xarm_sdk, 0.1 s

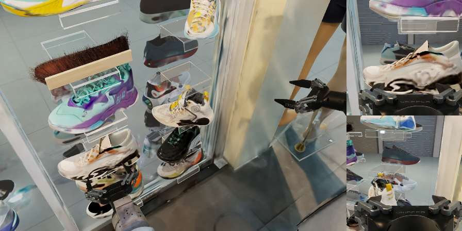R 419 -323 761, 92 27 -27, 29 -96 1, 103. L 582 204 589, 97 -10 -21, -10 -99 -1, 103. Camera 71 306 1294, 59 -40 -70, -56 -83 0
right.set_servo_cartesian([418.8, -322.7, 761.4, 178.2, -74.4, 18.4])
right.set_gripper_position(850)
left.set_servo_cartesian([581.9, 203.7, 589.3, -178.5, -77.9, -7.3])
left.set_gripper_position(850)

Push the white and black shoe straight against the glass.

left.set_servo_cartesian([598.4, 189.8, 589.3, -179.9, -78.0, 0.9])
